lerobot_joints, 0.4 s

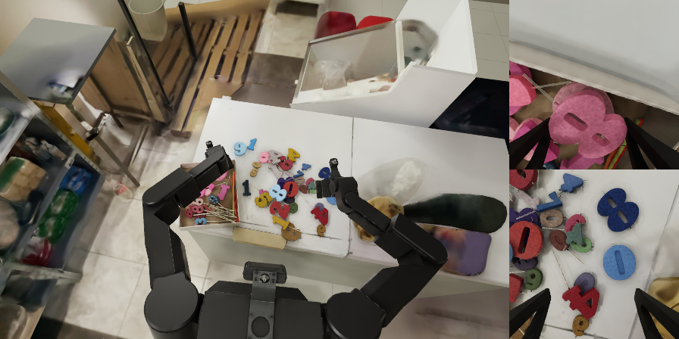R joints -59 48 68 -106 -67 -45 75, 473 -242 131, 33 5 -94, 16 -99 0, 85. L joints 66 -24 -77 64 86 67 -67, 563 214 36, 7 4 -100, 48 -88 -1, 74. Camera 6 22 1140, 46 3 -89, 8 -100 1
{"right_j1.pos": -59.0, "right_j2.pos": 47.5, "right_j3.pos": 68.2, "right_j4.pos": -106.5, "right_j5.pos": -66.5, "right_j6.pos": -44.7, "right_j7.pos": 75.2, "right_grip.pos": 85, "left_j1.pos": 65.7, "left_j2.pos": -24.0, "left_j3.pos": -77.3, "left_j4.pos": 63.8, "left_j5.pos": 86.1, "left_j6.pos": 66.9, "left_j7.pos": -66.8, "left_grip.pos": 74}

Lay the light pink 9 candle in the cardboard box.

{"right_j1.pos": -60.5, "right_j2.pos": 47.6, "right_j3.pos": 70.1, "right_j4.pos": -106.3, "right_j5.pos": -68.4, "right_j6.pos": -45.2, "right_j7.pos": 73.6, "right_grip.pos": 86, "left_j1.pos": 66.8, "left_j2.pos": -24.6, "left_j3.pos": -77.5, "left_j4.pos": 64.6, "left_j5.pos": 85.8, "left_j6.pos": 67.7, "left_j7.pos": -67.9, "left_grip.pos": 89}
